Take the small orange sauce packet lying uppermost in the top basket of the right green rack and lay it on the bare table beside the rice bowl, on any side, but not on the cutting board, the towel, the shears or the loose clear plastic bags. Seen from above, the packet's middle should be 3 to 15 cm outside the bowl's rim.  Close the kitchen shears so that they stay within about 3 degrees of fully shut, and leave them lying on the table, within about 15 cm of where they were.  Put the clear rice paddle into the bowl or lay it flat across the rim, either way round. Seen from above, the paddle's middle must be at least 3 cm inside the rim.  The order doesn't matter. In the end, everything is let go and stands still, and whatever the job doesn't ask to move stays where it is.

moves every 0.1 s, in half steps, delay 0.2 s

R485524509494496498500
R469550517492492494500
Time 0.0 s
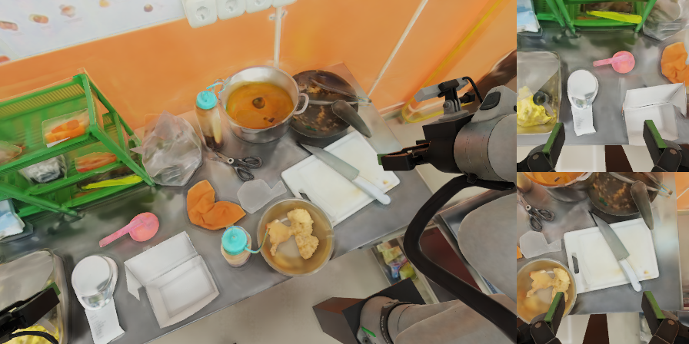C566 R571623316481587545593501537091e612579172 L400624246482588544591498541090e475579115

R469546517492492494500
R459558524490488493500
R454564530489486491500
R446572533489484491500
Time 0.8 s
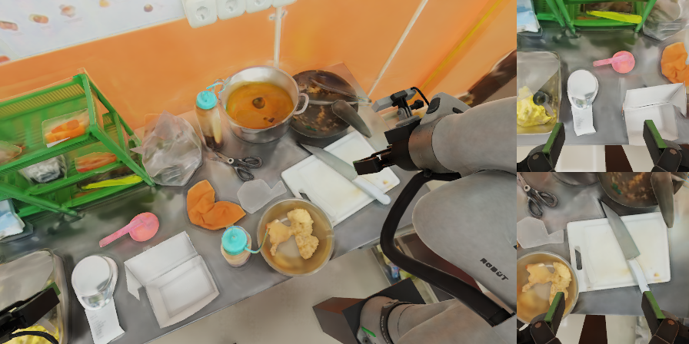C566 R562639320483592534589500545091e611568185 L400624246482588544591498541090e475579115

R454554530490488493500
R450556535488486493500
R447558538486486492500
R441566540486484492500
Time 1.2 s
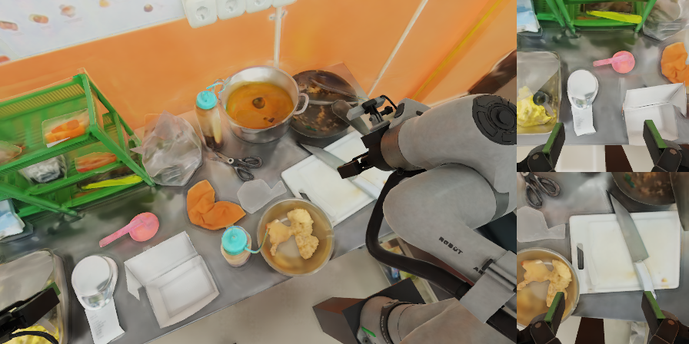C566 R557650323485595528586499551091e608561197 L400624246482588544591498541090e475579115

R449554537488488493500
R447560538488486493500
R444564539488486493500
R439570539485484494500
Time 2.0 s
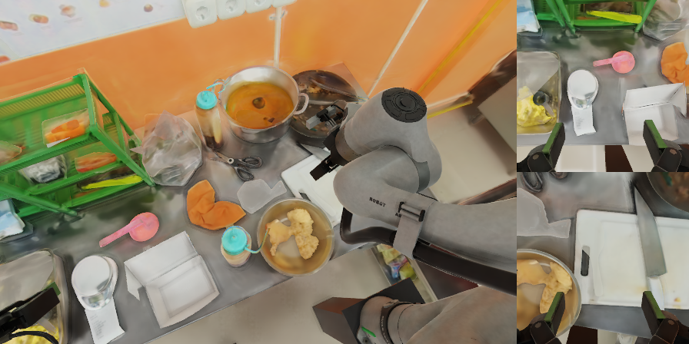C566 R544671330492599514578498562091e594553225 L400624246482588544591498541090e475579115

R452564531489488495500
R456570531489490495500
R457576529491492496500
R458584527490492498500
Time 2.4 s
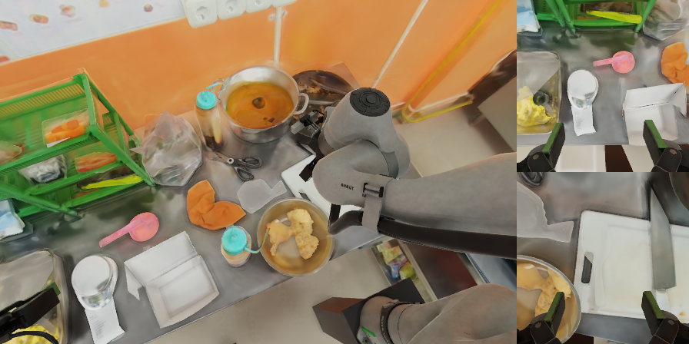C566 R540680332495600508575499567091e587553236 L400624246482588544591498541090e475579115

R463570525492494499500
R466576522494496499500
R469580521496498498500
R470586520496500498500
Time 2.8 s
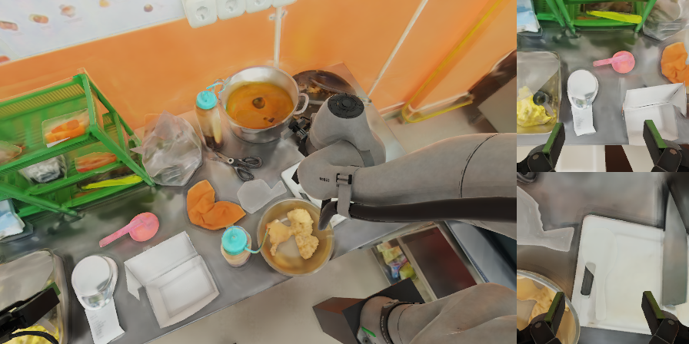C566 R537691334497600503573500569091e580556247 L400624246482588544591498541090e475579115

R473574517
R476568516
R478558516497502501500
R479550513
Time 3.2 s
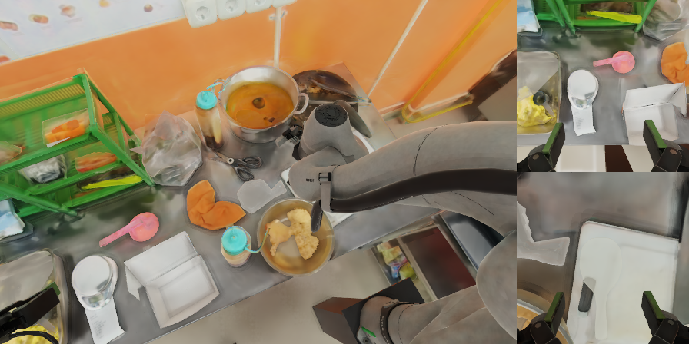C566 R535704335499600501572499569091e573560257 L400624246482588544591498541090e475579115

R482542512
R482534512497500501500
R483528510
R483524510
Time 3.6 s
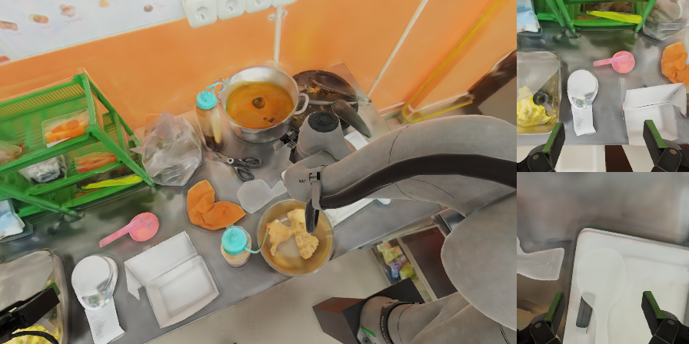C566 R535710336500600500572499569091e570563261 L400624246482588544591498541090e475579115

R484522511
R485520509
R485520509
R485516509
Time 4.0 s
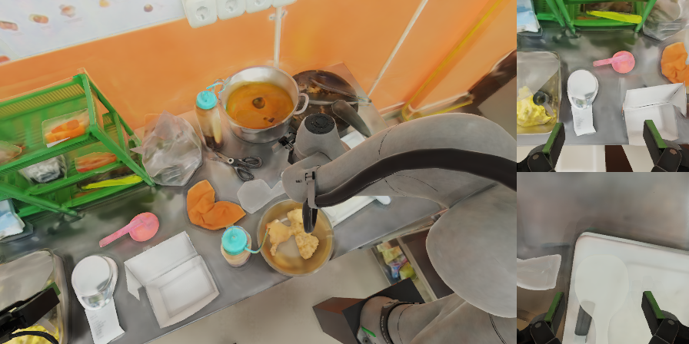C566 R534714336501600500572499569091e568565264 L400624246482588544591498541090e475579115

R485512509
R486506507
R486504507
R486502507
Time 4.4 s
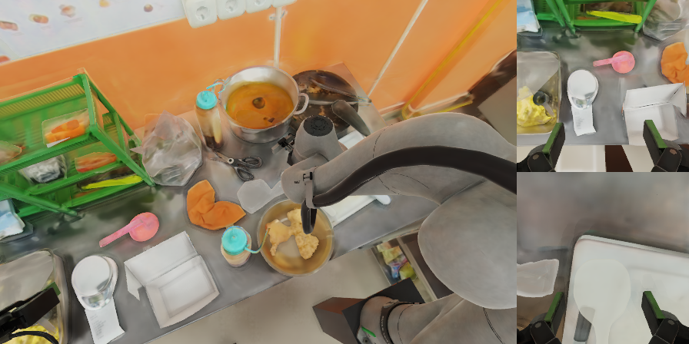C566 R534715336501600500572499569091e567566265 L400624246482588544591498541090e475579115

R488500508
R491500507
R494502504
R498502504
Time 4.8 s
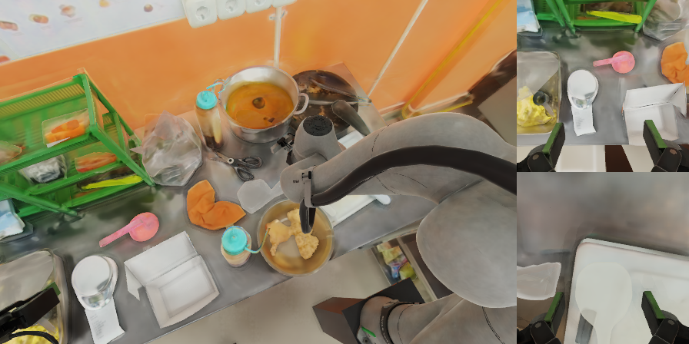C566 R533715337500600500572500569091e567566266 L400624246482588544591498541090e475579115

hold
hold
hold
hold
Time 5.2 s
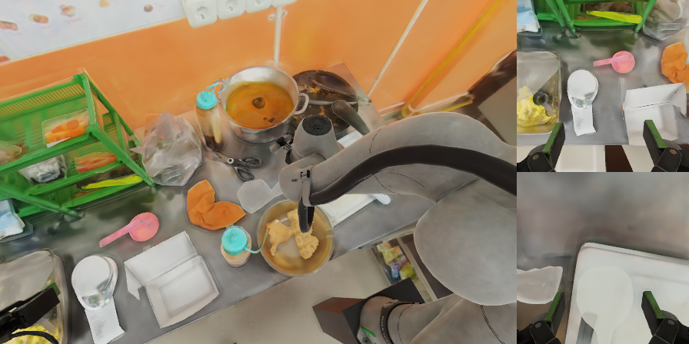C566 R532716337500600500572500569091e567566266 L400624246482588544591498541090e475579115

hold
hold
hold
R501498498498500499460
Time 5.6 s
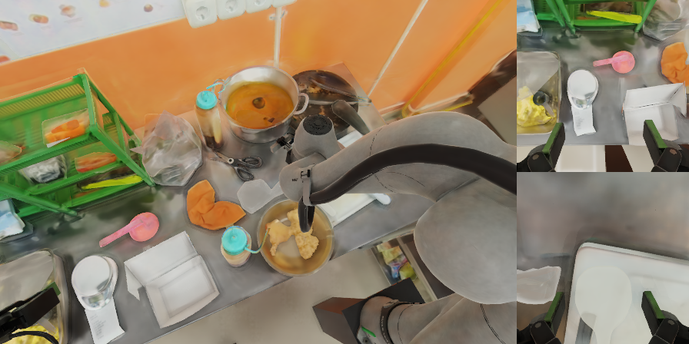C566 R533716338499600500572501569091e567566266 L400624246482588544591498541090e475579115

R503498497498500499460
R503498497498500499460
R503498497498500499460
R505502493498500499460
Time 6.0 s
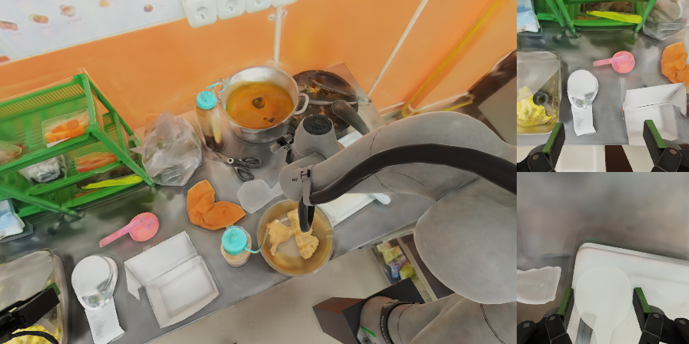C566 R533715338499600500572501569067e567566266 L400624246482588544591498541090e475579115

R503502493498500499460
R503502493498500499460
R503500493
R502500494
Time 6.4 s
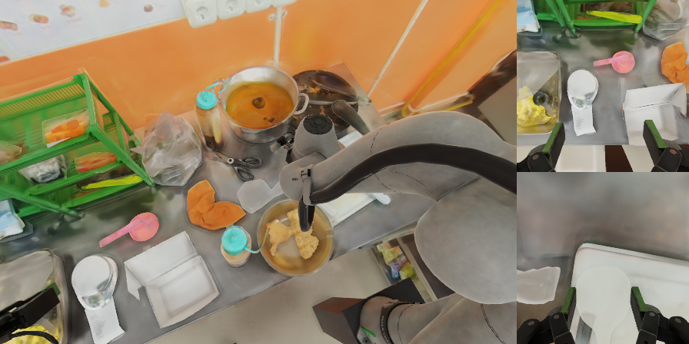C566 R533715337500600499572501569067e568565265 L400624246482588544591498541090e475579115

R502500494
R502480494
R504460495
R505430493
R503402497
R505376498
R510362498
R513394499
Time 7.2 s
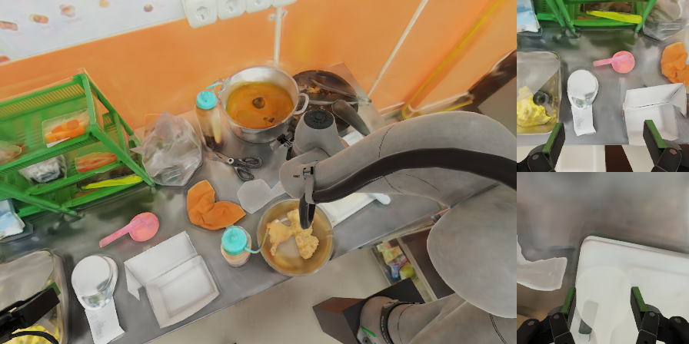C566 R532705337499600497572503569067e571562260 L400624246482588544591498541090e475579115

R515432500
R515468500506500496490
R518492499504500495490
R518500499504500495490
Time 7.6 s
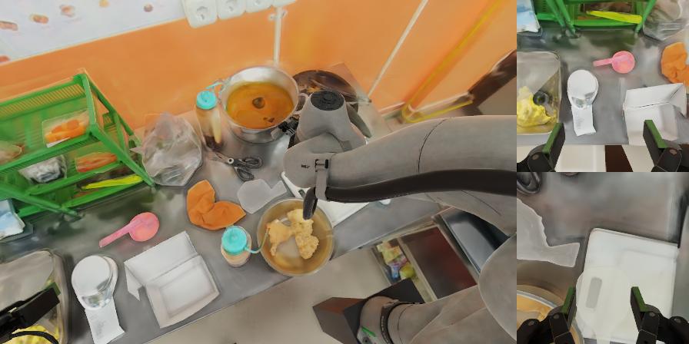C566 R532694336498600498572503569067e575558254 L400624246482588544591498541090e475579115

R513496501
R506494502
R498492504
R496492500
